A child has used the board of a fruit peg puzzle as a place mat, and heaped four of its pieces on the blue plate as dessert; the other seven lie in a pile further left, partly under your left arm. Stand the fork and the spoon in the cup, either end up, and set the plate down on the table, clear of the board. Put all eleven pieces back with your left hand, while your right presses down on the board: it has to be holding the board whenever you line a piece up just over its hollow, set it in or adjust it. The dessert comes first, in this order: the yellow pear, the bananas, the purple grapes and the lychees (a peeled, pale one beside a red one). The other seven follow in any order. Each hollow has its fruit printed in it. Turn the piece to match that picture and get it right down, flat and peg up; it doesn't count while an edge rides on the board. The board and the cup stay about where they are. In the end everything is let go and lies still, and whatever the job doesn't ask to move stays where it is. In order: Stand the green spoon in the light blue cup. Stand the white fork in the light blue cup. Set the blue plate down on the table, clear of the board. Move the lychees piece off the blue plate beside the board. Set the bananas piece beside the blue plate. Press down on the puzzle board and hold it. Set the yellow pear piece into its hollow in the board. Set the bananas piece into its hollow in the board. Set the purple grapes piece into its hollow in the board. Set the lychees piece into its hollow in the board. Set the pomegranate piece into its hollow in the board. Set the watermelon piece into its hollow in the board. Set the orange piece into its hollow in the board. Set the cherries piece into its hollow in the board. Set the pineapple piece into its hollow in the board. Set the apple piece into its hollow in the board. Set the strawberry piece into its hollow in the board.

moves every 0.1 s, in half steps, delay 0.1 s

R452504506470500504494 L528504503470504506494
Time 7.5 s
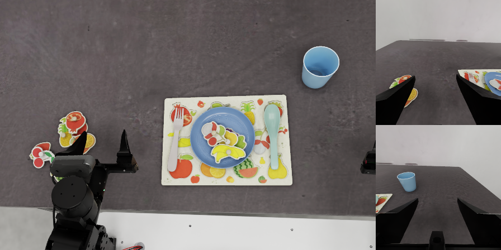C569 R580686306513527595599496488088 L428687313505527596600496496088

R402510513437498506494 L558506508440508509494
R389500517427504507490 L570502513429508512490
R394504515428512509493 L567508509427506513493
R389512510424510510490 L567516503421506514490
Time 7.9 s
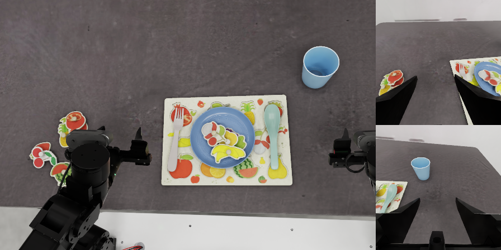C569 R561687308507562578600494496078 L439687315509560579599499489078

R386514507422508508493 L568518499419508515493
R383516502418506509490 L569520496419510513490
R382516498416504510493 L568520492419510513493
R395520494423502508491 L563524490423510514491
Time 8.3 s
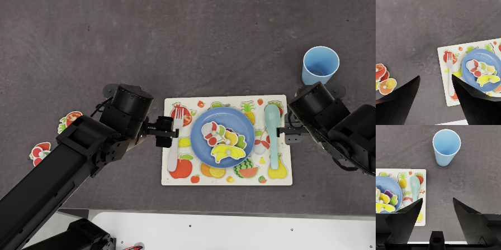C569 R537689312505593537600497496066 L453688317506591540599501483066

R409524493431502506494 L559528487425510515494
R449536488455502501500 L535542483449506511500
R480548489475502498500 L512550482473502507500
R498530492489502497500 L501532487488502503500
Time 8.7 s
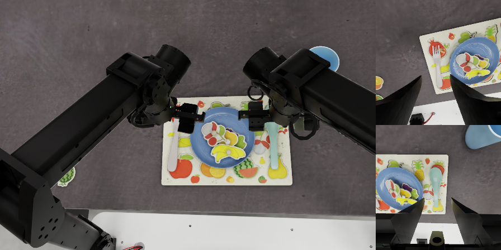C569 R521694313501600502600500497059 L463693317501600504598500478060

R501516496 L501518496
R501504498 L501510498
R501504498 L499510496
R501504498 L499510496
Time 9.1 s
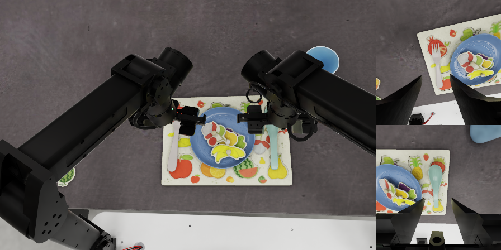C569 R521697312501600500600499497059 L463695317500600502598500478060

R502502499 L499510496
R502502499 L499506496
L499504496
hold
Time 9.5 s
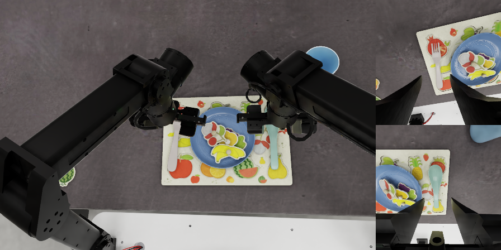C569 R521697312501600499600499496059 L463696317500600501598500478060

hold
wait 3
L504514499501492502483
L506530500501484502483
R496524501500498500484 L507538502500482500480
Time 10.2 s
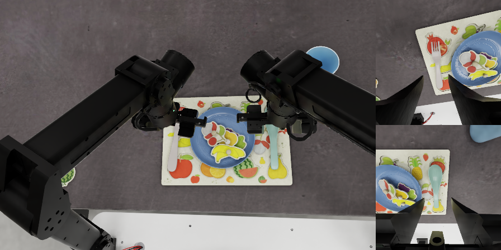C569 R521697312502600499600498496059 L463698316499600500598501480048

R490548503500496500484 L508536506502482499487
R490558501500496500485 L508532506502488499489
R490552501502496501492 L505530505502494499494
R494534502 L503524503
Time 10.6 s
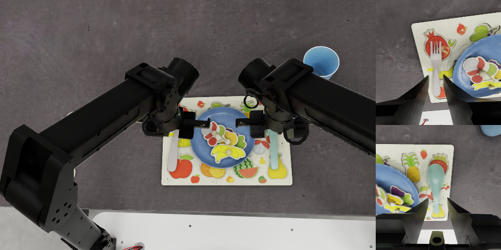C569 R520705312503600498600497497039 L464705316498600499599501487029

R497524503 L503520503
R497514503500498500495 L503512505
R498512501500498500495 L501508504
R499506498500498500466 L501504504502498499473
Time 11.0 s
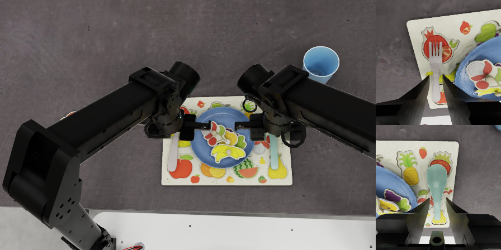C569 R520709312502600499600498497035 L464709316499600499599501488028

R500502500502498499468 L501502502502498499473
R499502498500498500482 L501500502502498499486
R499502498500498500482 L501500504502498499489
R499500498500498500482 L501500504502498499489
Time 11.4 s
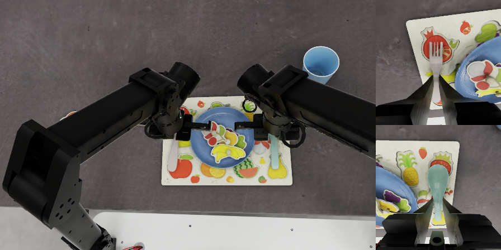C569 R520710312502600499600498497019 L464709316499600499599501488012

L501500502502498499489
R499490498 L501490502
R499480498 L501480502
R500462500 L501462502
R501448502 L500448500
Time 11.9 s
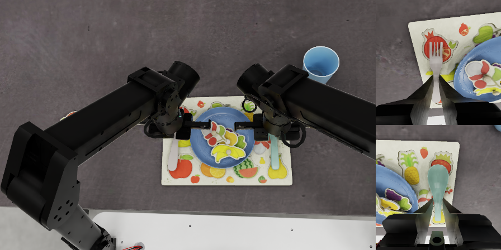C569 R520708312502600499600498498019 L464707316499600500599501489012

R500442500 L499444498
R501442498 L497444497
R503464497 L497466497
R503484497 L497486495
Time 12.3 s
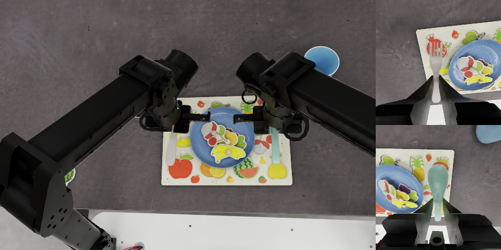C569 R519698313502600499600498498019 L464697317500600501599500489012

R502494499 L497496497
R500496500
R499496502
hold
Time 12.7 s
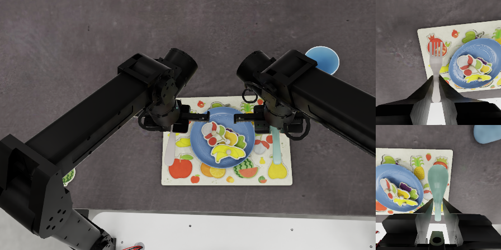C569 R520697312502600499600498498019 L464696316499600500599501489012

hold
hold
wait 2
R527488501523496502490 L545478521518512489490
R554474502547492504490 L592458542538524478490
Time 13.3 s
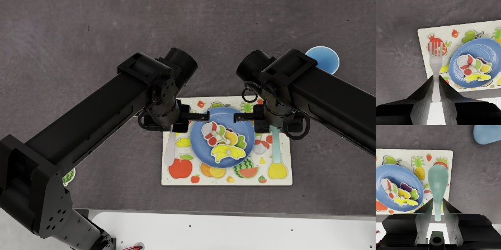C569 R520697312501600501600499498019 L465696317500600501599500488012

R567462511562488507490 L620444555550532470490
R565462520564488508490 L621444559551532472490
R563464519564488506490 L620444562551532472490
R563462519564488506490 L620444562550532470490
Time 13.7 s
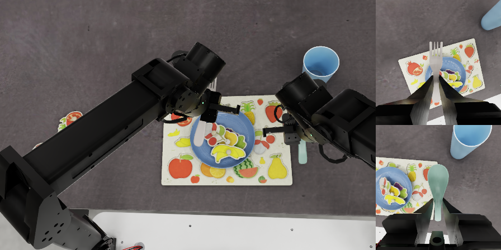C569 R533691311496594534600502505019 L486686325519594527594490468012

R563458519566486506490 L621442561552534470490
R562456517566486506490 L623438561553534472490
R562454515566486508490 L625436560555534471490
R562452515566486508490 L625434560554534469490
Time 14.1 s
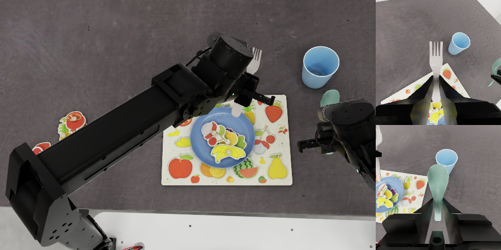C569 R547685312489574567599503513019 L508676335542577548583488446012

R557450512566484506490 L622440557550530470490
R554448511566482506490 L619444554545528474490
R527460507542486503490 L614460547536524478490
R499474504521488501490 L604472543528520482490
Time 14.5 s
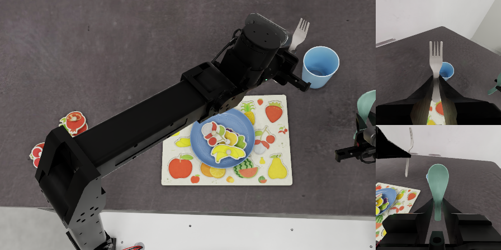C569 R559680313483546587598501518019 L527668345560556558572493431012

R492484502508494500490 L597488539524516488490
R496490501506498500490 L594498535520514489490
R496492501506498500490 L564526523513510493490
R497492503 L536550511507508496490
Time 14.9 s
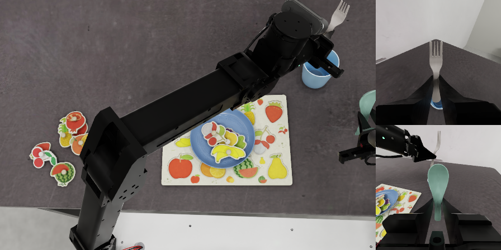C569 R560677314479540589597500523019 L547666353570541559565499424012

R499494502 L516560506505504497490
R498496501 L509566502503504497490
L506564500
L506562500
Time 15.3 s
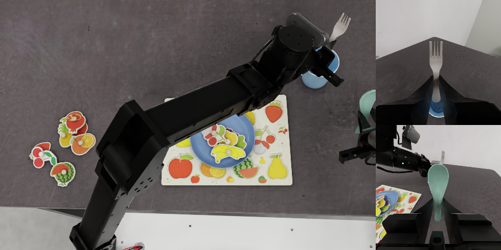C569 R559677314479538590597500523019 L550678354571540558564499423012

L504548501
L504536501
L504516501
L502506501
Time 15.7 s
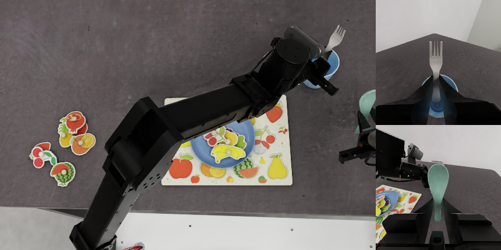C569 R559677314479538590597500523019 L550687354571540558564499423012

hold
hold
L502504501
L502504501
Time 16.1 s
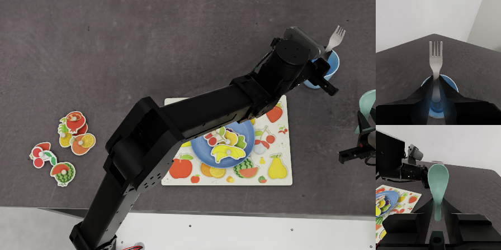C569 R559677314479538590597500523019 L550687354571539558564499423012

hold
hold
hold
hold
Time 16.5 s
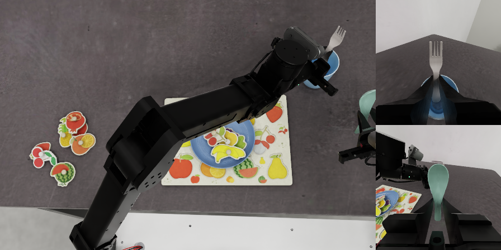C569 R559677314479538590597500523019 L550687354572538558563499422012

hold
L500500500500500500514
L500500500500500500505
hold
hold
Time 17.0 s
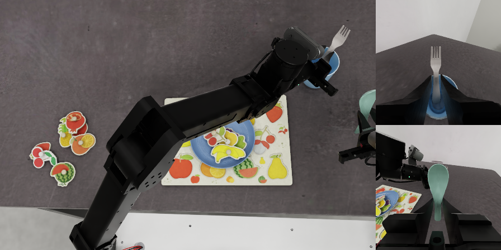C569 R559677314479538590597500523019 L550687354572538558563499422018

hold
hold
hold
L500500500500500500509
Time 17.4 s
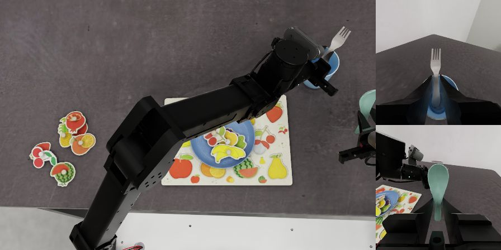C569 R559677314479538590597500523019 L550687354572538558563499422017

L500500500500500500509
L500500500500500500506
hold
hold
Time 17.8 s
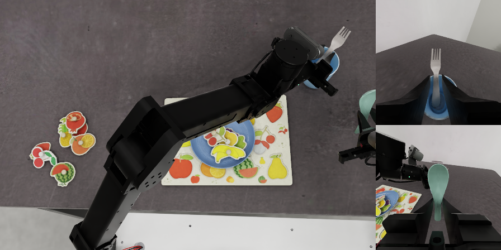C569 R559677314479538590597500523019 L550687354572538558563499422025

hold
L482490486
L464482472
L451470461497496497505
L444464459494494493505
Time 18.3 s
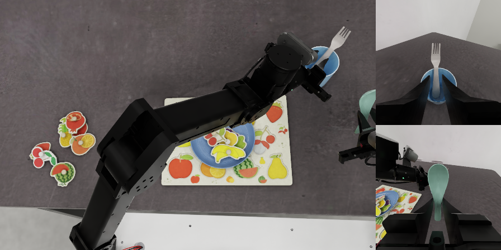C569 R559677314479538590597500523019 L545687350571540557563499422026

L422482446471478485500
L402498435450464476500
L391506431439454473500
L391508429435452472500
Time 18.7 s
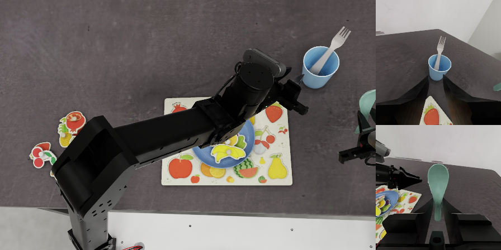C569 R559677314479538590597500523019 L529685339567545558572478434030

L389510430435452472500
L389514430435452472500
L387514430433452472500
L386516427433452472500
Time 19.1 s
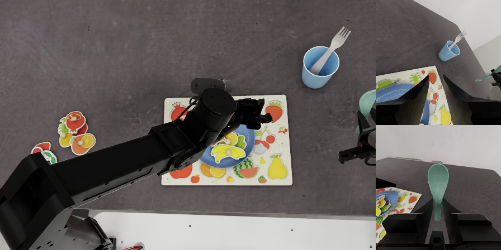C569 R559677314479538590597500523019 L507687325559558556579445473030

R485480545 L392518427435454474500
R472460590 L397522430438456477500
R468448614 L412526440450466482500
R468452614505502503490 L427532449461474485500
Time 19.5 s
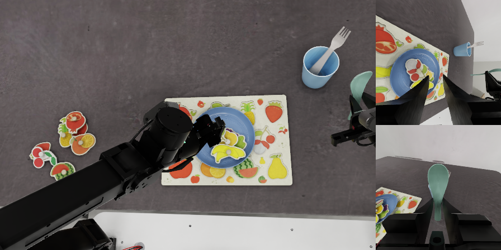C569 R555674324477540589597499525019 L487690312556568547570431518030

R471472603 L444534461472482489500
R473484596 L457534470481486492500
R474492591 L462532473486488493500
R474494591 L462530475488490495500
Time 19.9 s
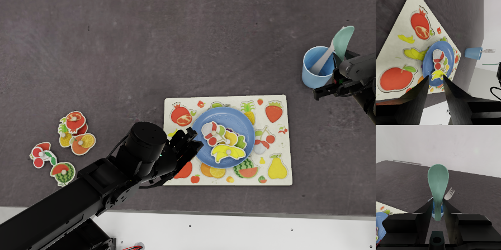C569 R549670344477540589597500525019 L476697304556573540562431538030

R484496556 L478514487495494495500
R495496520 L493502498
R501496504 L499494502
R501498504 L499494502
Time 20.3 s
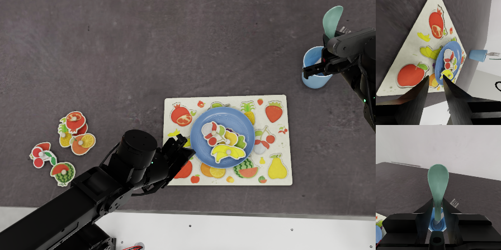C569 R547670353477539589597500525019 L473701302556573539560432542030

R501498504 L499496502
R501498504
hold
hold
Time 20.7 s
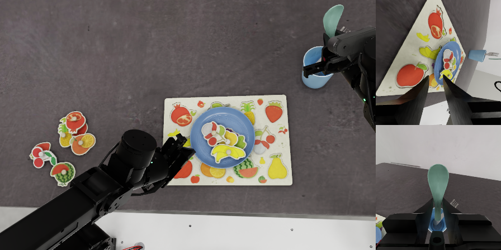C569 R547669353478539589597500524019 L473700302556573540559431542030

hold
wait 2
R500524500 L507514504500498500491
R500548500 L515526509500498500491
R499564498 L516526512500500500494
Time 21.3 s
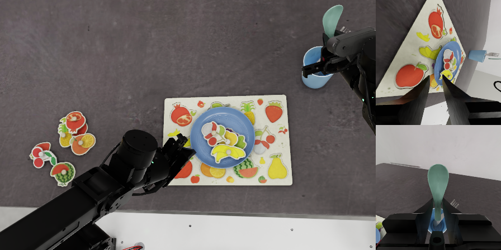C569 R547672354478539589597500524019 L473702302556573539559432543024

R500562500 L517516516
R500554500 L516512512
R502552499 L513508511
R502540499 L511504510
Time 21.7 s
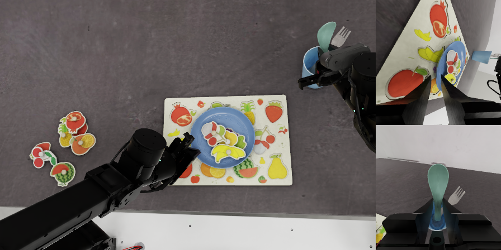C569 R547684353478540589597500524019 L476706304556573538559432543021

R502530499 L508502506
R502514499 L505500505502498501479
R501506498 L502498506502498501479
R501504498 L501498504502500499492
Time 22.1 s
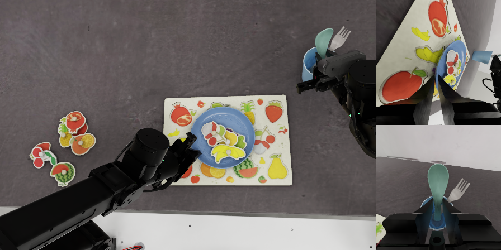C569 R546688354478539589597500524019 L477707305556573539559432543006

R501506498 L501498504
R501506496 L501498504
R501506496 L503498503
R501504498 L502492501
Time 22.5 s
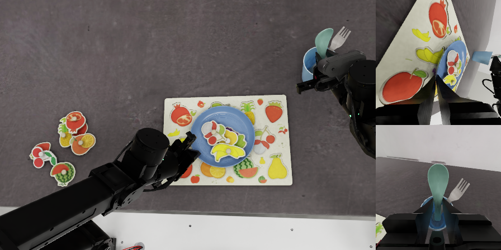C569 R546688354478539589597500524019 L477707305556573539559432544004

L502486501
L502476501
L500470500
L499468498
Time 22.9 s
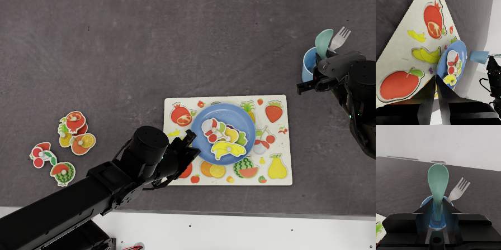C569 R547689353478539589597500524019 L477703305556573540559431543004

L499468496
L499482496
L499494496
hold
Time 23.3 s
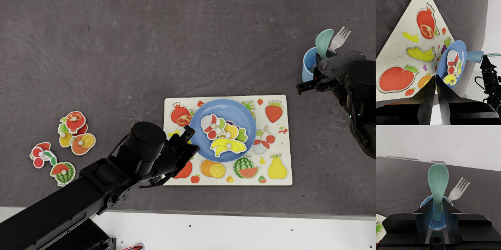C569 R547689353478539589597500524019 L477698305556572540558431543004

hold
hold
hold
R500500500500502500514 L481498505500494500497
R500500500500502500505 L462500512500486500497
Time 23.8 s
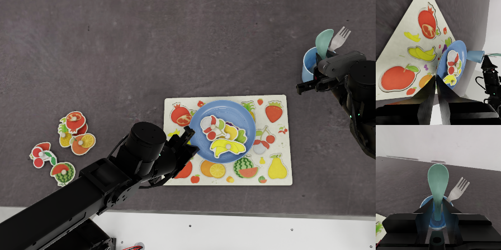C569 R547689353478539589597500524020 L476698305556573540559431543004

R500500500500500500512 L431504520501478502497
R499500498500500500507 L411506523499472502497
R504490476500500500508 L403506525499470502497
R511480454 L405506523498470501497
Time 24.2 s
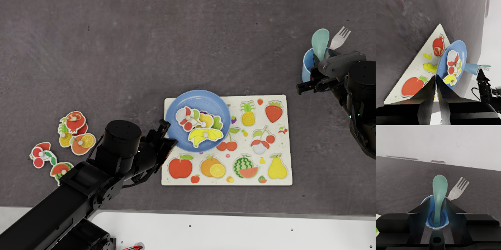C569 R547688353478539589597500523033 L463698310548572550551431552004

R506478436500486500500 L404506521498470501497
R502482427499474498500 L405504523498472501497
R483492426499446498484 L407504522498472501497
R469500428497426497484 L410504521500474500497
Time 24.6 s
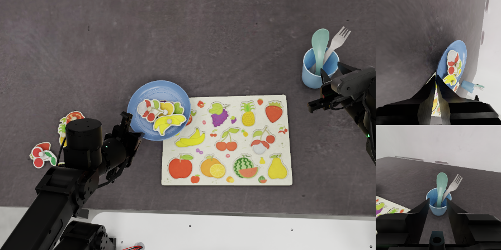C569 R549684341469538587594500534032 L443698315535573558538432562004

R456508425497412497480 L423508520500476500497
R451510422499410496488 L433514520502480499497
R445520425501410498491 L449520519502486499497
R444534428500410500500 L460526514502490499497
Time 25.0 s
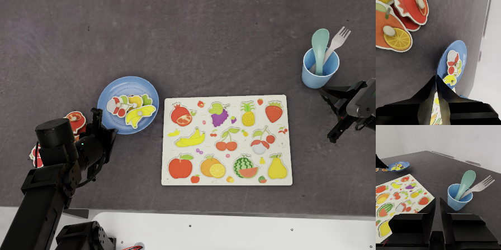C569 R542686328431541559565501576007 L428701319525574563527432568004

R441550431500414500496 L481530507
R439560433502418501500 L495530503
R447562446502436501500 L501522504
R458558459503452503500 L499514502
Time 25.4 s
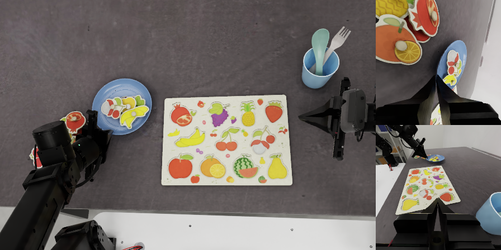C569 R531696317411542516519503598000 L424706320523574563525433570004

R472546478505474503500 L501506502
R482540488503488503500
R491520496
R495506497
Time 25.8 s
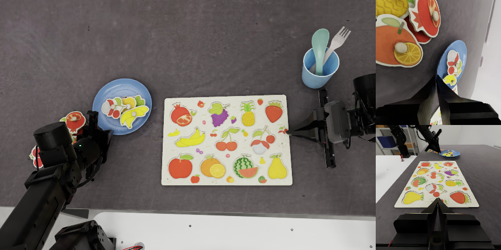C569 R527705314410543503504501600000 L424707321523573564525432569004

R497496497 L501504498
R497498495
R497498495
R497498495
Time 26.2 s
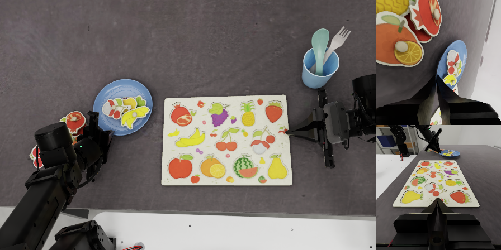C569 R527706314410543503503500600000 L424708320523573564525432569004

R497496495
R499498496
hold
hold
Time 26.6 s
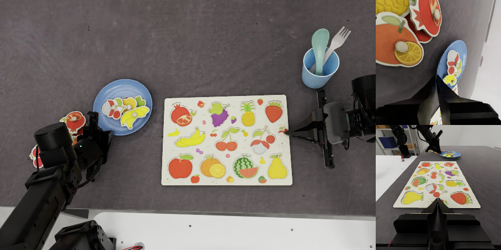C569 R526706314409541502503501600000 L424708320523573564525432569004

hold
hold
hold
L500498500500500500514
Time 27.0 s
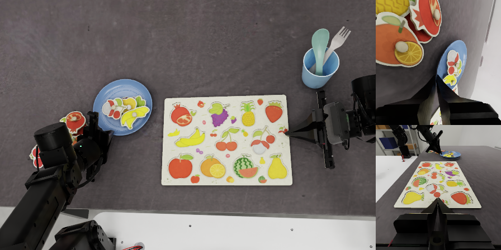C569 R526706313409541502503501600000 L424708320523573564525432569004

L500498500500500500514
L499492496500500500512
L496488493
L493478481
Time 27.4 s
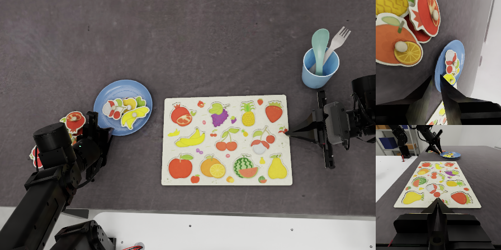C569 R526706313409541502503501600000 L424707320523572565525431568017

L490470471
L506456490485510512500
L523446510474522526500
L523462519461532539525
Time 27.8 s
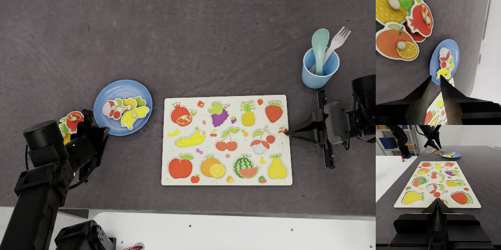C569 R526706313409541502503501600000 L425698319524575561531434569018

L519492509448536545525
L518508504429546552521
L516508504419556554509
L522512513436550541500
